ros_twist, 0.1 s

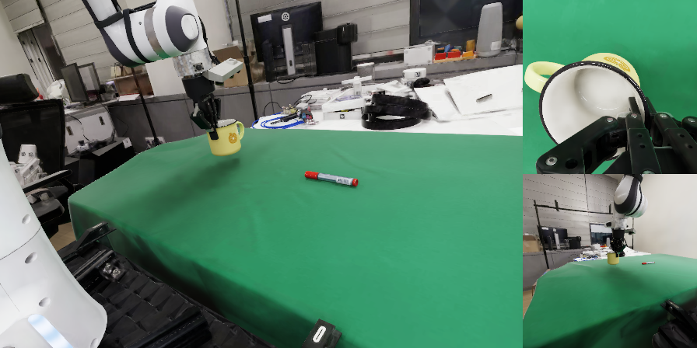R 535 231 112, 12 3 -99, -94 -31 -13, 9. Camera -5 -394 306, 69 62 -38, 61 -78 -17

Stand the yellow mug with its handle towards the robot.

twist: {linear: {x: 0.004, y: -0.003, z: -0.003}, angular: {x: 0.00, y: 0.00, z: 0.00}}
gripper: {position: 0.000}
